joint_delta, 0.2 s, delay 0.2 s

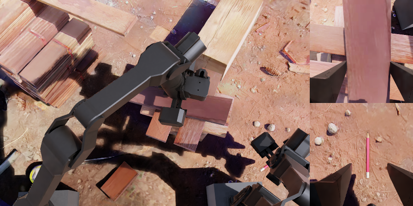R joints -41 73 9 -4 7 15, 133 -423 78, 20 -34 -92, -85 -53 1, 56. L joints -49 131 122 -68 17 56, 287 -131 229, -9 -35 -93, -96 28 -2, 64. Camera 13 -28 975, 34 -2 -94, -4 -100 1

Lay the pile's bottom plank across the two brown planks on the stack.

R501504506497500498501 L500536541503500510482
